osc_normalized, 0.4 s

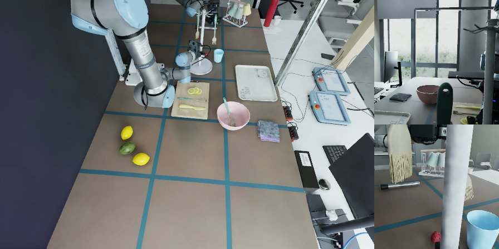R 412 151 128, 40 84 -36, 90 -43 0, 19. L 501 285 267, 12 -99 -8, -99 -12 0, 14. Camera 405 -1138 1005, -4 57 -82, 100 8 1

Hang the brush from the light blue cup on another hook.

[0.000, 0.000, 0.000, 0.000, 0.000, 0.000, 0.99, -0.164, -0.081, 0.124, 0.202, 0.028, -0.011, 0.99]
